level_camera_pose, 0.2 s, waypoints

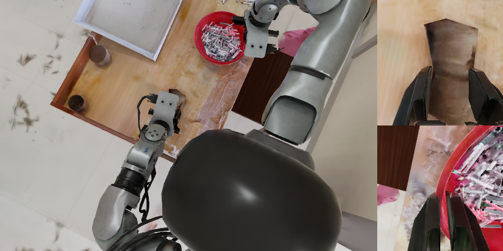R 165 656 344, -3 100 -4, -99 -3 13, 5. L -47 691 158, 22 73 64, 95 -1 -31, 33. Camera 704, 0 99 16, 100 0 0
R541664336497600496401497513005 L488673290522573564595499469033

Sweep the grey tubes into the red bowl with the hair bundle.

R540664337493600500401493512000 L488673290522573564595499469000
